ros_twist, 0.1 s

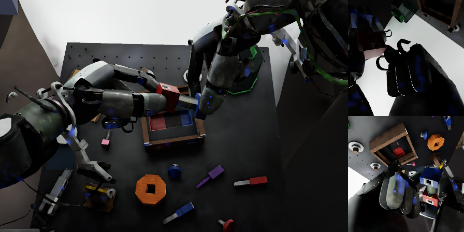R 455 -66 194, -57 73 -37, -72 -23 65, 32, tips 40 99 67, 43 41 73, 23 74 2, 36 73 -13, 47 71 -29. L 455 6 214, 21 -97 15, 78 7 -62, 32, tips 34 -100 77, 32 -40 80, 25 -73 17, 41 -70 5, 56 -67 -8. Camera 165 -14 701, 46 -1 -89, -2 -100 0

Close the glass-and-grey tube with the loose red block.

right_twist: {linear: {x: -0.004, y: -0.001, z: 0.000}, angular: {x: -0.02, y: -0.02, z: 0.03}}
right_gripper: {position: 0.000}
right_thumb: {thumb_x: 0.000, thumb_y: 0.000, thumb_z: 0.000}
right_index: {index_x: 0.000, index_y: 0.000, index_z: 0.000}
right_middle: {middle_x: 0.000, middle_y: 0.000, middle_z: 0.000}
right_ring: {ring_x: 0.000, ring_y: 0.000, ring_z: 0.000}
right_little: {little_x: 0.000, little_y: 0.000, little_z: 0.000}
left_twist: {linear: {x: -0.004, y: -0.001, z: -0.001}, angular: {x: 0.00, y: 0.00, z: 0.00}}
left_gripper: {position: 0.000}
left_thumb: {thumb_x: 0.000, thumb_y: 0.000, thumb_z: 0.000}
left_index: {index_x: 0.000, index_y: 0.000, index_z: 0.000}
left_middle: {middle_x: 0.000, middle_y: 0.000, middle_z: 0.000}
left_ring: {ring_x: 0.000, ring_y: 0.000, ring_z: 0.000}
left_little: {little_x: 0.000, little_y: 0.000, little_z: 0.000}
